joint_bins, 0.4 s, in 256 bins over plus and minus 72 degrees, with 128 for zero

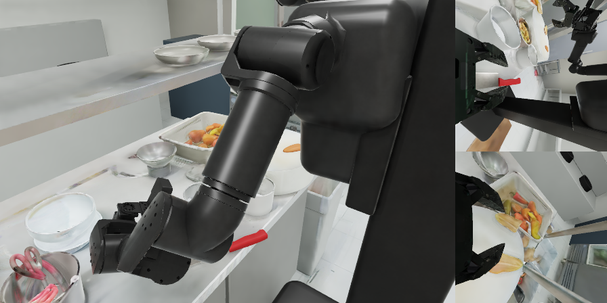R joints 6 -28 4 -127 -90 25 -81, 435 -296 184, 56 -24 -79, -65 -72 -24, 86. L joints -4 44 -29 -71 18 -43 -91, 203 179 90, -41 -82 -40, -88 47 -7, 56. Camera -227 663 685, 54 -69 -48, -79 -61 -1

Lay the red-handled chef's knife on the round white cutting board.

116 136 141 140 146 126 119 232 130 138 122 104 109 148 145 151
